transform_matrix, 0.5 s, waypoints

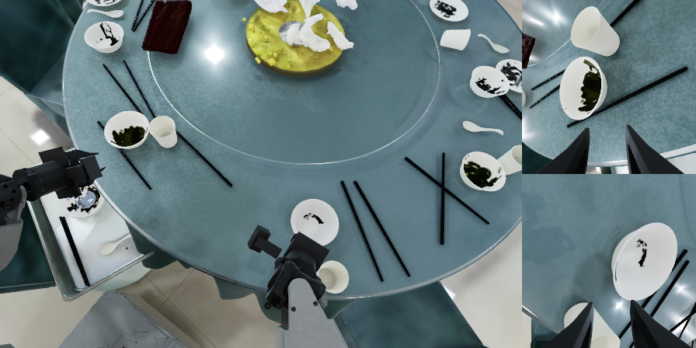R 576 -256 98, 47 4 -88, 88 4 47, 32. L 471 237 115, 74 6 -67, -48 -65 -58, 32. Camera 421 -213 737, 36 19 -91, 57 -82 5
right matrix: -0.057 0.879 0.473 0.576 0.998 0.043 0.041 -0.256 0.016 0.474 -0.880 0.098; gripper: 0.032
left matrix: 0.477 -0.479 0.737 0.471 -0.753 -0.655 0.062 0.237 0.452 -0.585 -0.673 0.115; gripper: 0.032

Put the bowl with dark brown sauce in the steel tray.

right matrix: -0.057 0.880 0.472 0.576 0.998 0.043 0.041 -0.256 0.016 0.474 -0.880 0.098; gripper: 0.034
left matrix: 0.521 -0.510 0.684 0.522 -0.700 -0.714 0.002 0.247 0.488 -0.480 -0.729 0.091
